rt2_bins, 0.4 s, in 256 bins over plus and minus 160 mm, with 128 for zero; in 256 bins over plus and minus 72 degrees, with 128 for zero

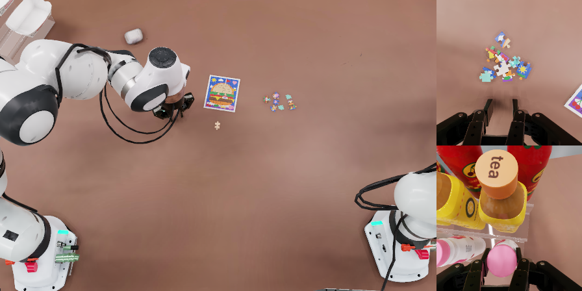R 466 -862 214, -5 -34 -94, -99 10 2, 41. L 392 137 19, 0 0 -100, 38 -92 0, 30. Camera -187 17 1302, 34 -1 -94, -3 -100 0

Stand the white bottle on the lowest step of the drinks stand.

0 128 128 128 128 128 128 52 128 128 128 128 128 128 166
